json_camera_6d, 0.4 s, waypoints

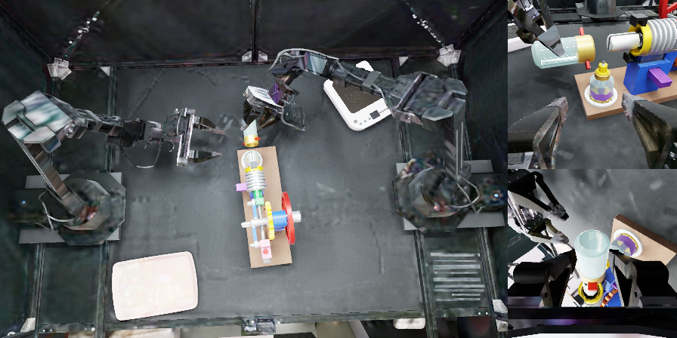R -10 -107 995, -54 70 46, 72 10 69, 35. L -95 -69 1000, 98 15 16, -10 96 -26, 53. Camera 1053, 0 -23 -97
{"right": {"position": [-0.010, -0.107, 0.995], "rotation": [-0.439, -0.702, 0.560, 0.717, 0.103, 0.690], "gripper": 0.035}, "left": {"position": [-0.095, -0.069, 1.000], "rotation": [0.192, -0.240, -0.952, -0.104, 0.959, -0.263], "gripper": 0.053}}

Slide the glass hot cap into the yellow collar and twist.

{"right": {"position": [-0.014, -0.101, 0.988], "rotation": [-0.462, -0.703, 0.541, 0.696, 0.090, 0.712], "gripper": 0.000}, "left": {"position": [-0.096, -0.068, 1.001], "rotation": [0.193, -0.240, -0.951, -0.104, 0.959, -0.263], "gripper": 0.055}}
